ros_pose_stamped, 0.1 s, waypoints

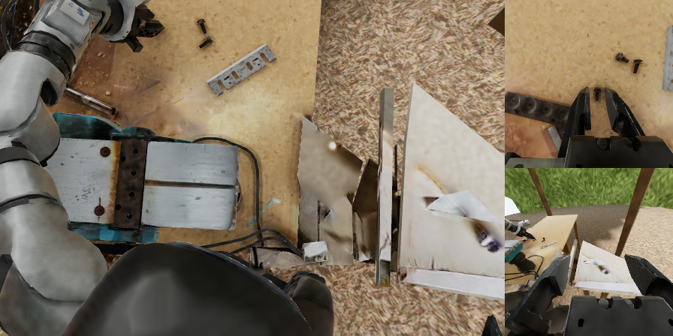R 167 -275 231, 88 40 -26, 40 -91 -4, 80. L 349 299 24, 48 -22 -85, -39 -92 2, 22. Camera 108 10 761, 14 7 -99, 45 -89 0
right_pose: {position: {x: 0.1667, y: -0.2749, z: 0.2310}, orientation: {x: -0.780, y: -0.153, z: -0.591, w: 0.140}}
right_gripper: {position: 0.0798}
left_pose: {position: {x: 0.3487, y: 0.2995, z: 0.0242}, orientation: {x: 0.942, y: -0.190, z: 0.268, w: 0.065}}
left_gripper: {position: 0.0217}

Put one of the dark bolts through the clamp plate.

right_pose: {position: {x: 0.1666, y: -0.2749, z: 0.2310}, orientation: {x: -0.780, y: -0.153, z: -0.591, w: 0.140}}
left_pose: {position: {x: 0.3488, y: 0.2967, z: 0.0134}, orientation: {x: 0.939, y: -0.210, z: 0.265, w: 0.069}}
left_gripper: {position: 0.0214}
